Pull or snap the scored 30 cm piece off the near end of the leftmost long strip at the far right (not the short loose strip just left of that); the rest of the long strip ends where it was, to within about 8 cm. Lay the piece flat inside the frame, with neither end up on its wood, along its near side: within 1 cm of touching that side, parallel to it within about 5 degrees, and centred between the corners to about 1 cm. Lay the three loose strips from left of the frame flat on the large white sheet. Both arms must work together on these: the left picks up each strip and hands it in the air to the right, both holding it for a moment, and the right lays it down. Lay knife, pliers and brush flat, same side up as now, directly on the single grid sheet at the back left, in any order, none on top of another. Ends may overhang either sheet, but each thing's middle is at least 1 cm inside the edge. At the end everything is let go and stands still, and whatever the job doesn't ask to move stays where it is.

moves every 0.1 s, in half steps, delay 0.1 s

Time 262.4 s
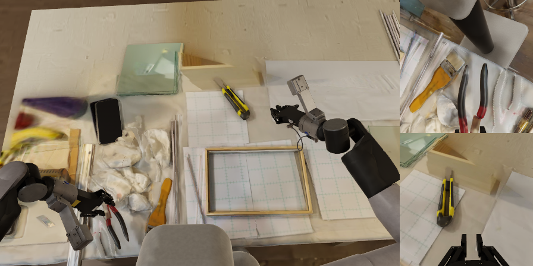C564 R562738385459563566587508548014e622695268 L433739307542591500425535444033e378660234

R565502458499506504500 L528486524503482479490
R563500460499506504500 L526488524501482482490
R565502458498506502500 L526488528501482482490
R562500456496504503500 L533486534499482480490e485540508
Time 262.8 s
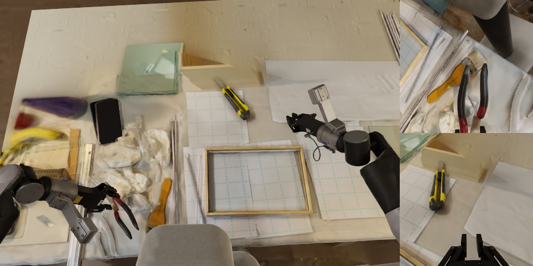C564 R573738377459562567589510545014e625691256 L438737311553585508438545436033e377664233

R563502458496504503500 L534486535499484480490e482548513
R563500460496506503500 L538486537497486480490
R567500458496506501500 L540486537495486481490
R563498460496506501500 L539488535495488482490
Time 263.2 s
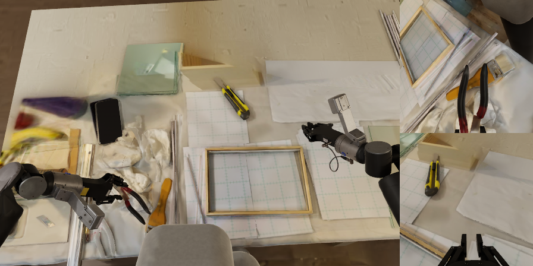C564 R584738369459563566589514543014e625686246 L445734318562577513452550428033e374673236

R565500460494506501500 L539490533494490485490
R569500460494506501500e492464463 L541488534491490483490
R569502460494506499500e491464465 L541488534493492483490
R567506458492506497500 L539490531494494487490
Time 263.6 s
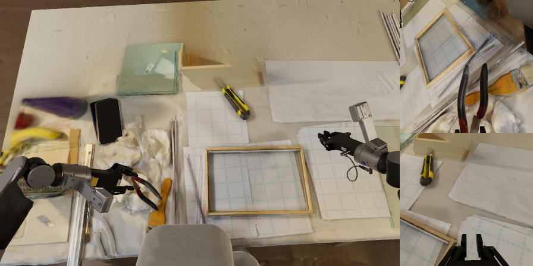C564 R596737361459565565590517540014e624681238 L452733325568572514463550422033e372688243

R567502458494506499500 L539488529493494491490
R567502460494506499500 L538484527493496491490
R567502460492506499500 L538486525493496491490
R567502458492506499500 L536490527493494493490e512522543
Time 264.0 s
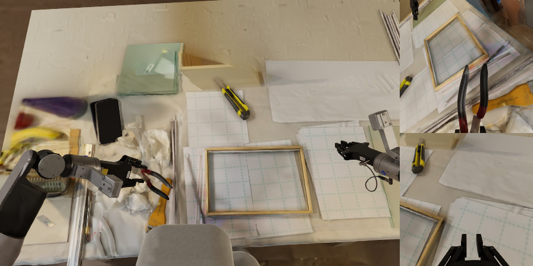C564 R607738352461568562591519537014e622676232 L459732330572569512469547417033e374705252

R567502460492506497500 L534490525493496493490e508508539
R567502460492504497500 L534492523489496496490
R567502458492504497500 L538492523488496498490
R567502460492506497500 L539492520488498498490
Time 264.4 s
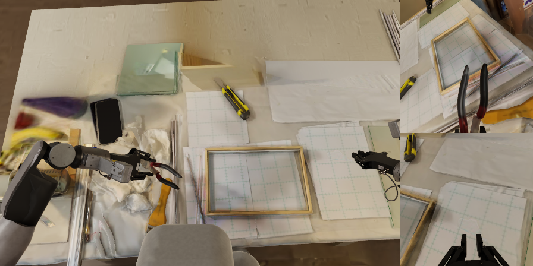C564 R619738344463572559592520533014e621674230 L466731335573567510474541413033e377709261

R565502460492506497500 L539492520488496498490e513494549
R567502458491504495500 L538494523488496500490e511482547
R565504458491504495500 L533494521490496501490
R563502458492506497500 L537494521486496502490
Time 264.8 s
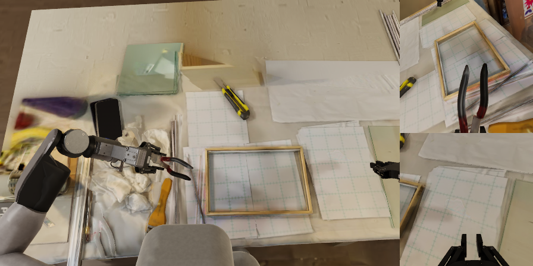C564 R631739336465576555593521530014e620671228 L473731339573568506477532408033e380710271

R564502454491504495500e499500492 L541498518484496504490
R562504456491504495500e499502494 L541496518486496504490e522476553
R559500459493506497500 L541496516485496506490e520466552
R560504455493504495500 L537500521483494511490
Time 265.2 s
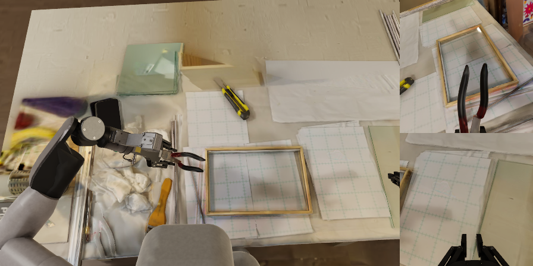C564 R642740328468580551594520526014e620671228 L481731342571570500480521404033e385709281

R560504453493504495500 L541498518485496508490
R559504451491506495500 L539500517485496508490
R559506447491506493500 L539502517484494513490e532456550
R557506449493504493500 L539502515486494512490e531446548
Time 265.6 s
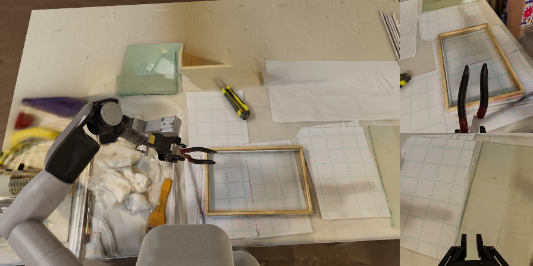C564 R653741319472583547595519523014e620670228 L488732345566575494483507402033e392705291

R555504447493504493500 L531504518488492518490
R554504443491506493500 L533506519487492518490
R551504446493504495500 L535504515488492518490
R550504444493504493500 L529506518491490520490e544446536
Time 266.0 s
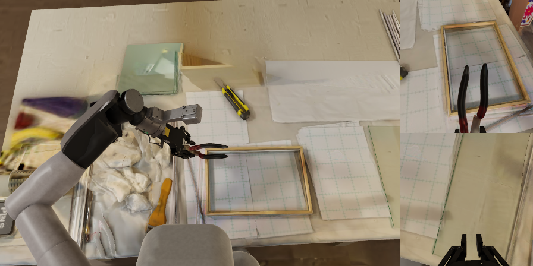C564 R663742308476587544597516520014e619668228 L495733348557581489489495401033e399697300

R552506440493506493500 L527508518491490520490e545438534
R548504442493506493500 L520508523493490521490
R546504439493506493500 L516510524497490523490
R543504437495504493500 L512514525502488524490
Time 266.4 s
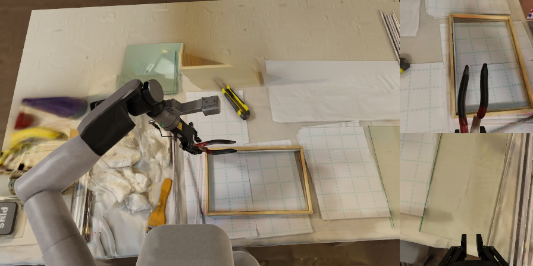C564 R673744298482590541598513516014e619668228 L499735352546588488498487401033e408688307

R543502437495504493500e496486501 L509514523501488522490e543450518
R541502437495506493500e494484501 L500514528507490519490e532450509
R542506429493506493500 L485514539515488520490
R538504432495506493500 L485514533513488518490
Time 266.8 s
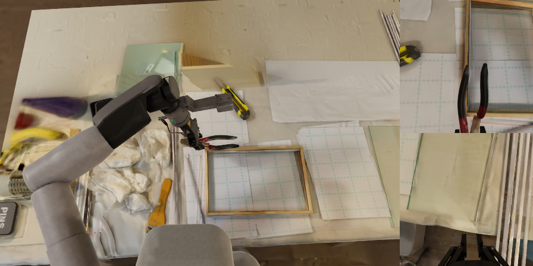C564 R680745286487591538599509513014e618666227 L500739358533594494508491401033e416680310

R535502434497506492500 L491514532513490516490
R534500430497506490500 L493514535514488514490e521476503
R534500432497506490500 L493514533514488512490e519476503
R532500431497506492500e493490495 L507508533509484509490
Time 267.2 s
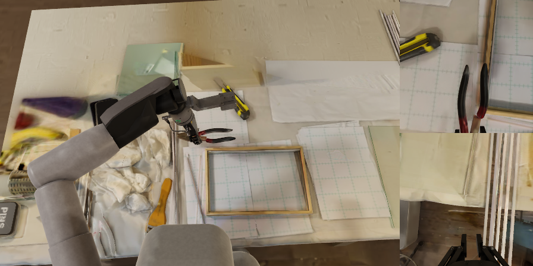C564 R687746273493593536599504510014e617666225 L498742365522597506517502402033e420677311

R530500431499508492500e493488497 L529506532503480504490
R528502427495508493500 L540506526500480500490
R517500453497504494500 L526504514500488498490
R513498468499502496500 L508518511
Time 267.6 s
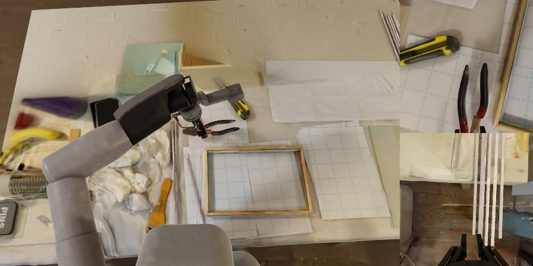C564 R692747261499594535600499506014e616665223 L502744370519598511530505405033e426677313

R513498466499502496500 L503530508500496500490
R513498464499504496500 L506536501
R512498470e499490506 L508528501
R511498476499502496500e500488512 L506522501e510494501
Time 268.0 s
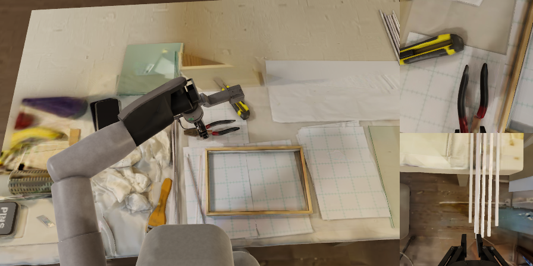C564 R694747256501593536600497504014e616665222 L503749372518598511532505405033e428680314

R508502473493502497500 L506518501e510488501
R503500481 L499512506503498504490
R506496483 L503510504
R506496485500500498500 L504514499
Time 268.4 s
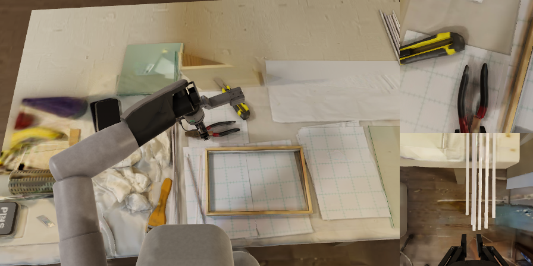C564 R695747252503594534600496503014e616664224 L503753372518598512533506406033e429679314

R506500487 L504516499e508490501
R504500489e500490512 L504510501e508480499
R503498493e500488512 L499500506
R501500490 L499496506
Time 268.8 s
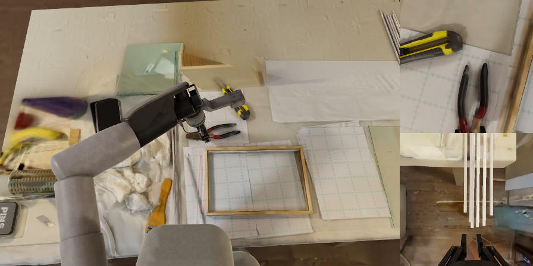C564 R696747251503593536600496503014e616664224 L504755372518598511533505406033e430678314

R501498496
hold
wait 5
R484518515500500502500 L500500500500498498516
R468538529501500506500 L500500500500498498516
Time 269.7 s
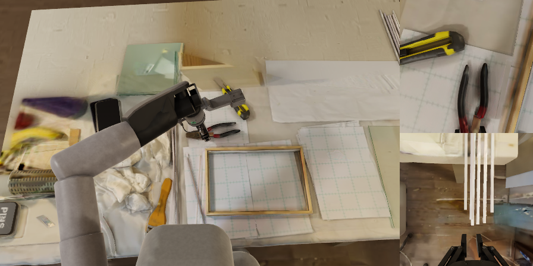C564 R696748250503594534600495503014e616664225 L504755373518598512533505406034e431677314

R467532525499500508500 L500502498498500500514
R483532519 L493480493e501462494
R490536518500500502500e509504523 L487458494e498446488
R488538518501498506500e512508527 L482452503
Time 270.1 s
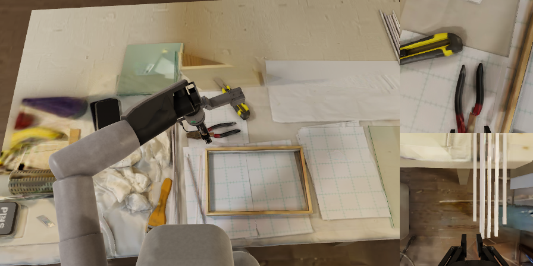C564 R692754255501594535600498502014e616663225 L504752372519598510533503406048e431675314

R496526503 L486464498
R506508501 L487472496
R508502501 L490476498e502462488
R507502503 L492482497e506460487
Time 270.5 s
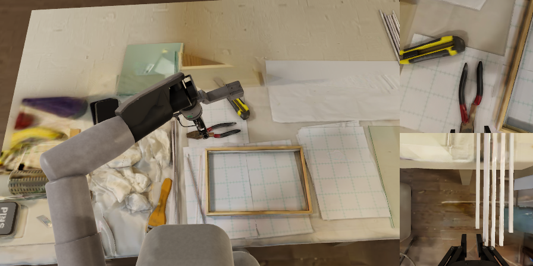C564 R692758256499594534600500503014e618665229 L502744371519598511533504406048e430668312

R505502503 L488486502
R505500503e505500518 L492490499
R504500501e505498519 L495490497
R503504493 L493490497e506472489
